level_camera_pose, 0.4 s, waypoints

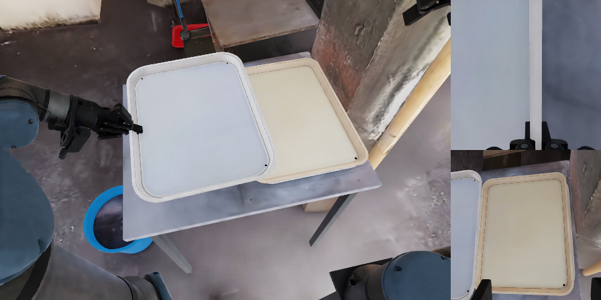R 312 255 419, -28 85 45, 95 20 23, 88. L -277 544 456, 66 72 21, -71 69 -11, 7. Camera 723, -6 82 57, 100 7 0
R578564355472585545595520523088 L431636364566572521429569489007

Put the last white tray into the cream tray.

L459641380562577517424564488000
